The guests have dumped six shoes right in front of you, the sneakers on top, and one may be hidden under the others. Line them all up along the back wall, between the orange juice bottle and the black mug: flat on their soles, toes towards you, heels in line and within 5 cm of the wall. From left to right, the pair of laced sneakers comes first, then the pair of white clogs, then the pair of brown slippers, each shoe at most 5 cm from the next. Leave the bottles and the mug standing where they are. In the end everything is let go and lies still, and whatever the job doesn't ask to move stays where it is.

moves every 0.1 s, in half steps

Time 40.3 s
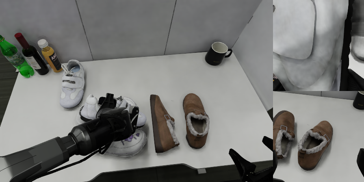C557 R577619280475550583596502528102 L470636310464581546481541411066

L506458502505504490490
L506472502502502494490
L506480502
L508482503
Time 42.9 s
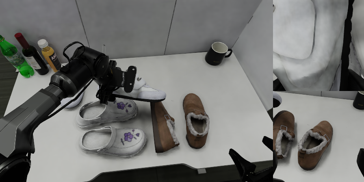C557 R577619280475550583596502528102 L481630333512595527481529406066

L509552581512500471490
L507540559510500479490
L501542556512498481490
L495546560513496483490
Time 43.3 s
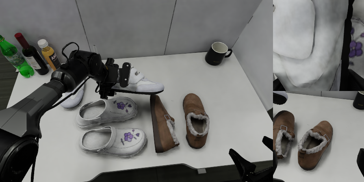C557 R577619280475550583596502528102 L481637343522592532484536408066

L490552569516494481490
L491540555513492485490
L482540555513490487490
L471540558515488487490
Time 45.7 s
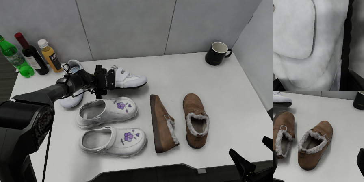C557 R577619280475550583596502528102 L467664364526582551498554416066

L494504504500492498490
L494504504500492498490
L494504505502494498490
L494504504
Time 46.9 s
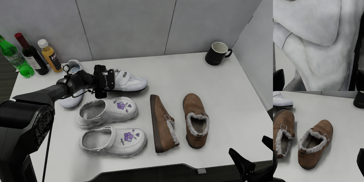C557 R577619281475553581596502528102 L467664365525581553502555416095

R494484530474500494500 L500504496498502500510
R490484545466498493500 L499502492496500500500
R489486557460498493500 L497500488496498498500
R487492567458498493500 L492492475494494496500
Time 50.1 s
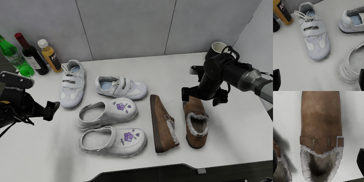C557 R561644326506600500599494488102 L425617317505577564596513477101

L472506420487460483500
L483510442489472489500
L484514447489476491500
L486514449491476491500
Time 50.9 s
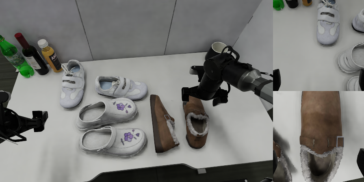C557 R561644326506600500599494488102 L419615304495578563600501507101

L493518467490488497500
L494518469492488497500
L494518471492490497500
L494516471492490497500
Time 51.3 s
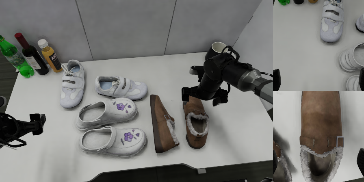C557 R561644326506600500599494488102 L418615301492577563599499514101

L494516471490490497500
L496516478490494497500
L497516482490496499500
L499516486492500499500
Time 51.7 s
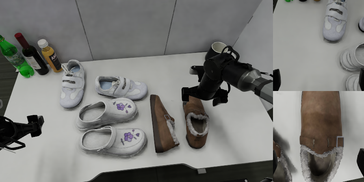C557 R561644326506600500599494488102 L417615299490578562598497518101

L499516488492500499500
L499516490492502501500
L503516490492502499500
L501514492492502499500
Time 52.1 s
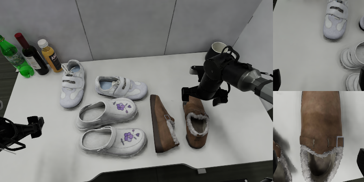C557 R561644326506600500599494488102 L418616298491579561598497519101

L498510494
L498504498
hold
hold
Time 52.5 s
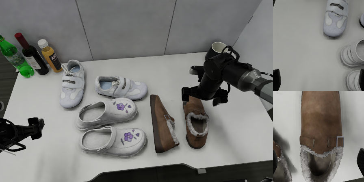C557 R561644326506600500599494488102 L417617297491580560598498518101

hold
hold
R500508498496500500500
R502518494494500498500
R505540486486502495500
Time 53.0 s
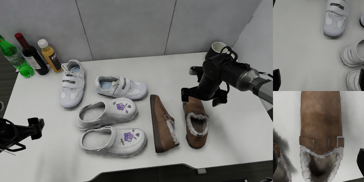C557 R561646326507600498599493489102 L417617297491580559598498518101

R508556479481502492500
R510566473475502492500
R513568469475502490500
R514562471477502492500
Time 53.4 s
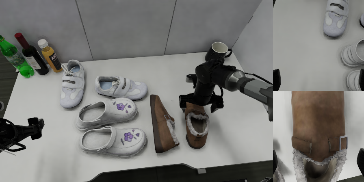C557 R562655323512598486599486490102 L417617297491580560598498518101

R514558471481502492500
R512550475486502495500
R510546479490502497500
R507534487
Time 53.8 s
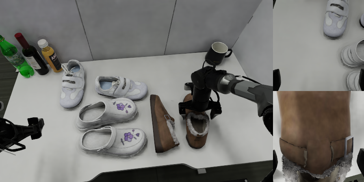C557 R563663319515596478598482491102 L417617297491580560598498518101

R507526491
R506516495
R504510496
R504506496
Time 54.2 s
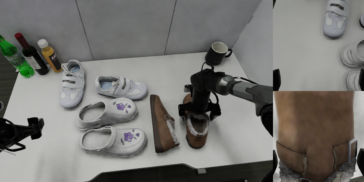C557 R563665318515596478598482491102 L417616297491580560598498518101

R504504496
R504506496500502500460
R504506496500502500460
R504504496500502500460
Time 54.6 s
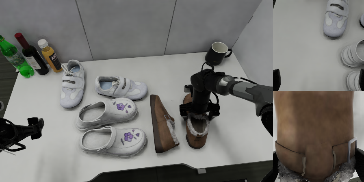C557 R563665318515596478598482491091 L417616297491580560598498518101

R504504496500502500460
R504504496498502500460
R504492496
R504482496500502500490
R502460498506502502490
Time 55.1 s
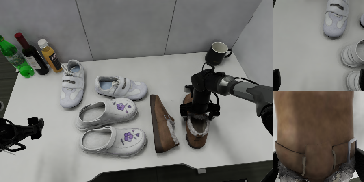C557 R564665318515596478598483490091 L417616297491580560598498518101

R502438498510500505490
R498432502512500505490
R498438502512498505490
R498458502508498505490
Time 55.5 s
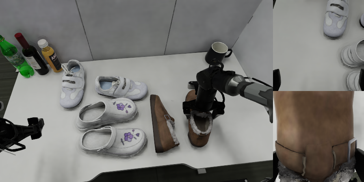C557 R564658318513598483598485489091 L417616297491580560598498518101

R496470502506498502490
R496478500
R496482500
R496482502
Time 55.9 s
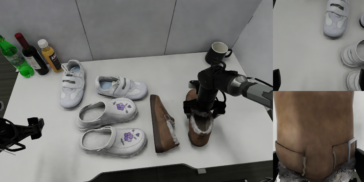C557 R564657318513598484598485488091 L417616297491580560598498518101

R496482502
R498484502
R496488504
R496492506
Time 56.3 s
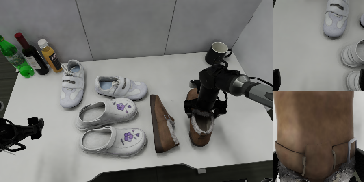C557 R565655317513598484598485488091 L417616297491580560598498518101

R496496506
R498498502
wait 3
R498498502500504502490
R496494506502508504490
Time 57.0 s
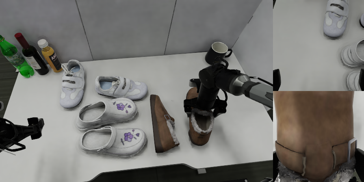C557 R564654318512598485598486488091 L417617297491580560598498518101

R493484513507518507490
R490476519509526511490
R488466527513538515490
R487460531515544517490
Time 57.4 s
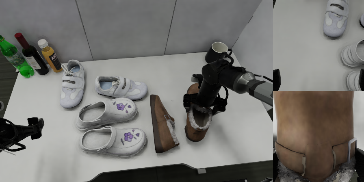C557 R562650321505599489597492475091 L417617297491580560598498518101

R487454533517548517490
R487450533516548519490
R487448535514548521490
R487446535514548523490
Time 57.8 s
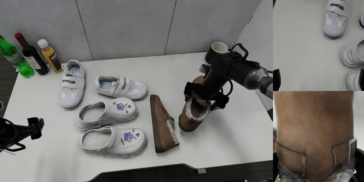C557 R559643325494600497588504452091 L417617297491580560598498518101

R489448535512548523490
R491450533512548523490
R493458536510548523490
R495464538508550523490
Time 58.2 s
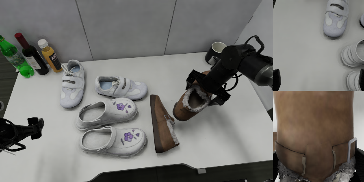C557 R557636329483598505572515433091 L417617297491580560598498518101

R499470540506550521490
R498474544506550521490
R500476548506550523490
R502476550506552523490
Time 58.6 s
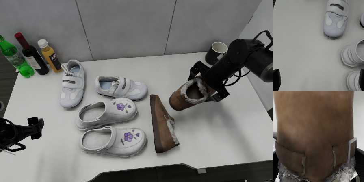C557 R557632334476596511551522417091 L417617297491580560598498518101

R504478552504552524490
R504480552504552524490
R506484555504550524490
R505486557504550522490
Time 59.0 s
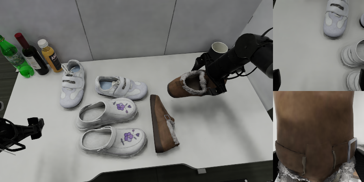C557 R557629340470594518524526407091 L417617297491580560598498518101

R509488559506550523490
R511488563506552523490
R513490565506552523490
R515490565506552525490
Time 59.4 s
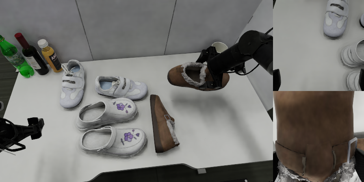C557 R558628347466590527496528404091 L417617297491580560598498518101

R515492565508550525490
R515494565508550527490
R515500565508550529490
R517504566508550529490
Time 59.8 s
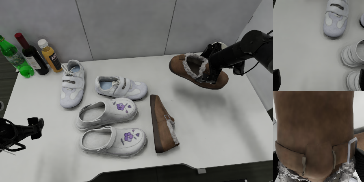C557 R560628355463585537469527409091 L417617297491580560598498518101

R521510564508548529490
R525516560508548531490
R530520557508550531490
R534520555506550529490
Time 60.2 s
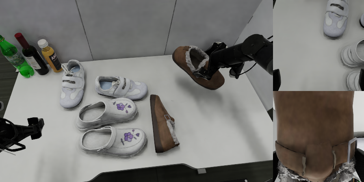C557 R562630362462579548445522419091 L417617297491580560598498518101

R540520553506550527490
R546520552506552527490
R550520548506552527490
R554520547506552527490
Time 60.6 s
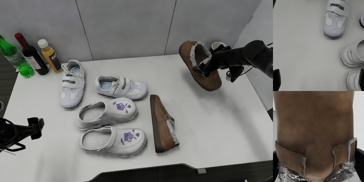C557 R567634369464574558425514436091 L417617297491580560598498518101

R561522543506554525490
R565524541504554522490
R563526535504554522490
R562530531502554524490
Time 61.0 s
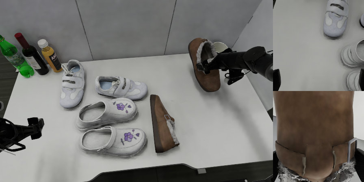C557 R575638374472570566410504457091 L417617297491580560598498518101

R552534524500550528490
R545540520498548530490
R533546519496542528490
R522550520494538526490
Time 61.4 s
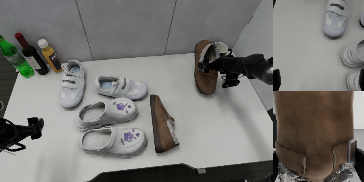C557 R579644376476568570403489478091 L417617297491580560598498518101

R516554529494528520490
R511558539497522514490
R508558549500514506490
R504558548500510502490
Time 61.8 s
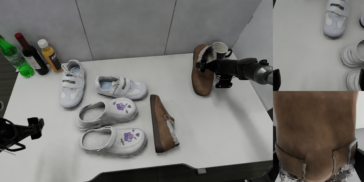C557 R580652382478567571403481487090 L417617297491580560598498518101

R501550538500506500490
R498548528
R498544522
R498542520
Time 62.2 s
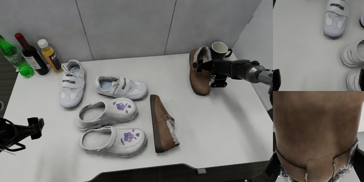C557 R579657387478567571402482488089 L417617297491580560598498518101

R501540516
R501532510
R503528508
R504528506
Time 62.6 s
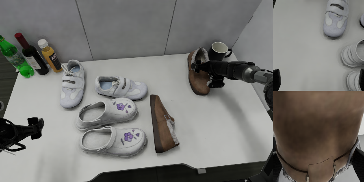C557 R578661389479566572402482488088 L417617297491580560598498518101

R503530508
R504530506
R506528504
R504526502
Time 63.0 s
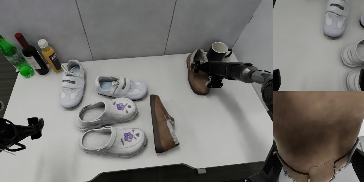C557 R578662390479566572402481489087 L417617297491580560598498518101

R504524500
R504522498
R504520498
R504520498
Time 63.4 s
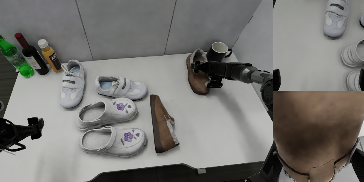C557 R578663390479566572402481489087 L417617297491580560598498518101

R504520498
R504520498
R504518496
R504518496
R502516496
R502518496496502500515 L502496506500498498500
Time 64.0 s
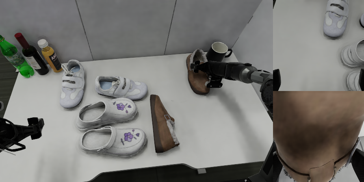C557 R578663390479566572402481489088 L417616297491580560598498518101

R502520494496502500515 L503492512500496494500
R502520494496502500513 L508484531497490484500
R502508496 L512478547496486476500
R507494491 L519478564492480469500
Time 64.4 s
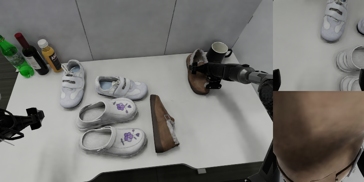C557 R578666390480567571402482490101 L418614303494581558597490524101

R509486483 L524482574491476467500
R507486483 L521490558492480475500
R512470473 L527496558492480477500
R515456465502500500500 L533502563490480477500
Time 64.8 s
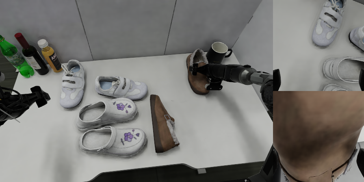C557 R578664387481568571402482490101 L421612314500585553591477536101

R515452461 L535502561492482477500
R518446457502496498500 L539508563490480477500
R514440453504492496500 L545512564490478479500
R512440451504488496500 L547512564490478479500
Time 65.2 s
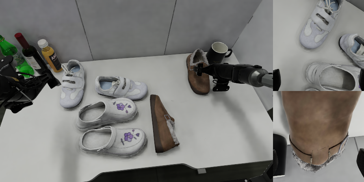C557 R580656381481567572402485488101 L427614326505587548582469548101

R508436450507484493500 L551516562489476481500
R504436450509480489500 L555516563488476481500
R502440452509478487500 L554518557489476483500
R500442450509476485500 L554520555489474483500
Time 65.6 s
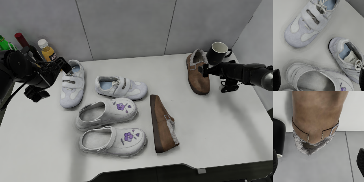C557 R581646374478565573403492478101 L434617337508590544571464560101

R500442448510472481500 L558522553489472483500
R500448450510474481500 L554520547489474485500
R500452448510474479500 L557522543489474485500
R501456444508472479500 L561526543489472485500
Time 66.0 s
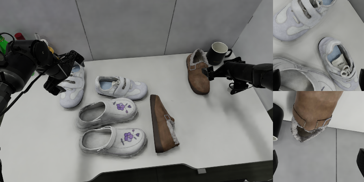C557 R580638367475563573407504464101 L443622345509591539558463572101

R501460444508474479500 L561526539491474487500
R501462442508474479500 L565530535491472487500
R501464440508476479500 L568530534491472487500
R503466438506476478500 L568532534491472489500
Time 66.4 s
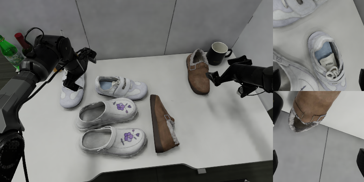C557 R580631358472563573413517453101 L453627352510593536543463582101

R503472436506476476500 L570534530491472489500
R503476436506476474500 L572536526491472491500
R501478434504476474500 L574538524491470491500
R504480430504474470500 L577540520491470491500
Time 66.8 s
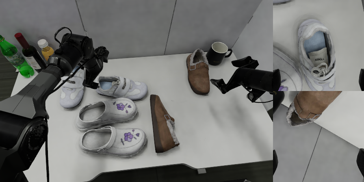C557 R580627349472563572423530443101 L464635357509594533527466590101

R504482424505472468500 L577542516491472491500
R505488438504476474500 L557530509495480494500
R505492444504476472500 L544522504496484498500
R506494448505472468500 L534514501496488498500
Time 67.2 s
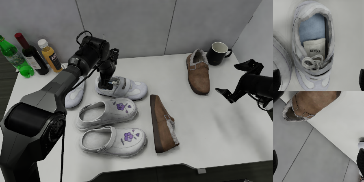C557 R580624340471565570437542434101 L473641360509595531514468594101

R508496454507470462500 L522506500498492500500
R507496462509468461500 L514502495
R508498471509466461500 L506498495
R508498475509466461500 L504496494
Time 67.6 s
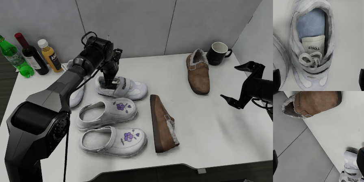C557 R581623335472567569460557428101 L475642360508595531511468594101

R508498475507466460500 L504496496
R508498475507466460500 L504496496
R508498475507466460500 L502496496
R508498475509466461500 L502498496
